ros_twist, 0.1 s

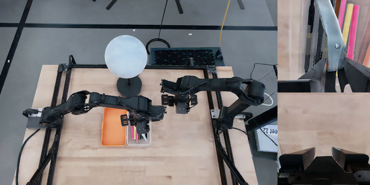R 89 -208 81, 0 0 -100, 1 -100 0, 35. L -6 -7 74, 1 1 -100, -16 99 0, 23. Camera -295 6 1051, 42 -1 -91, 1 -100 1

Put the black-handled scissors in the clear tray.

right_twist: {linear: {x: 0.000, y: 0.000, z: 0.000}, angular: {x: 0.00, y: 0.00, z: 0.00}}
right_gripper: {position: 0.036}
left_twist: {linear: {x: 0.008, y: 0.001, z: -0.071}, angular: {x: 0.00, y: 0.00, z: 0.00}}
left_gripper: {position: 0.000}
